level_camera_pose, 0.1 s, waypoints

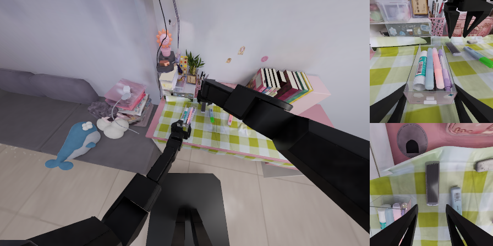R 130 531 461, 4 99 11, 98 -2 -21, 46. L -4 563 327, 30 25 92, 95 0 -31, 71. Base. Camera 598, 0 86 51, 100 0 0
R532633365504599511598498479046 L499641332530525592595500469071 B500500500

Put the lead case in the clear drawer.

R535634366502599511597501476046 L499641332530525592595500469061
